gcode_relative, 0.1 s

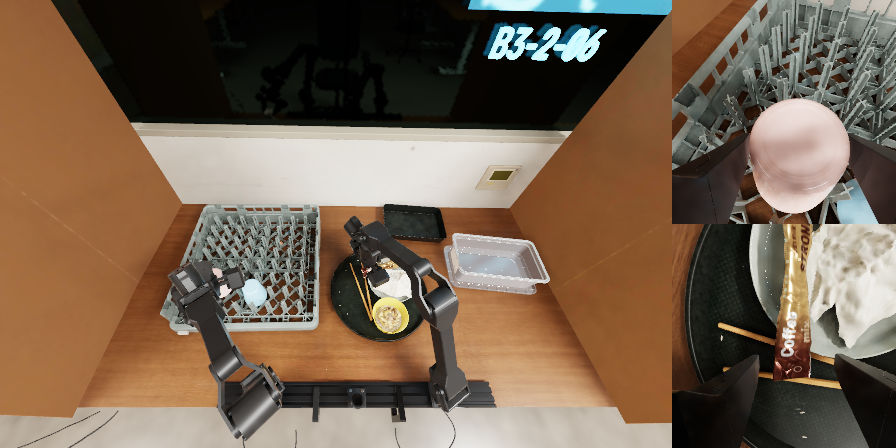R 380 -58 83, 11 -13 -98, -91 -41 -5, 52. L 292 448 164, 70 29 -65, 38 -93 -1, 59. Camera -77 79 901, 63 -2 -78, 0 -100 2

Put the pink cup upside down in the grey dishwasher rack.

T1 G91 G1 X0.3 Y0.2 Z-2.5 A0.0 B0.0 C0.0 S51.9
T2 G91 G1 X0.3 Y0.0 Z-4.7 A0.0 B0.0 C0.0 S47.8
